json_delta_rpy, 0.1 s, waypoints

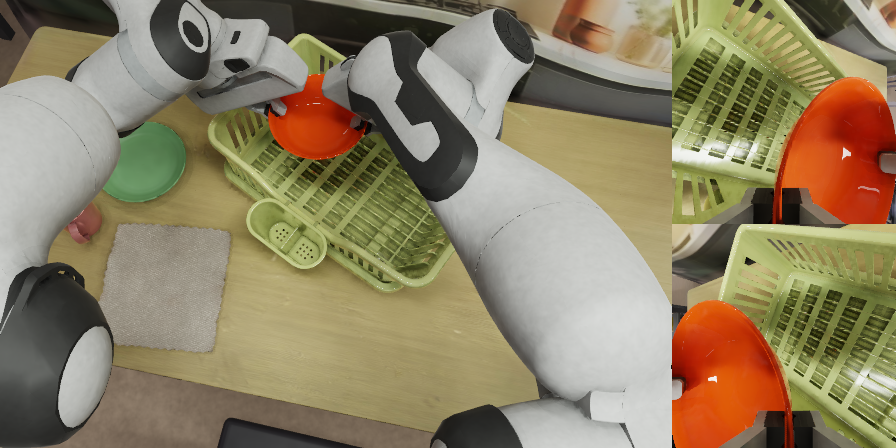R 600 20 286, -1 55 -83, 0 -83 -55, 4. L 598 158 285, -2 -58 -81, 1 -81 58, 5. Camera 154 -38 1016, 36 8 -93, 22 -98 0

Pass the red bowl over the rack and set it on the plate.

{"right": {"position": {"x": -0.6, "y": 2.6, "z": 0.3}, "rotation": {"roll": 0.0, "pitch": -0.1, "yaw": 0.2}, "grip": 0.38}, "left": {"position": {"x": -2.4, "y": -2.6, "z": -1.5}, "rotation": {"roll": 0.8, "pitch": -1.1, "yaw": 0.6}, "grip": 0.00}}
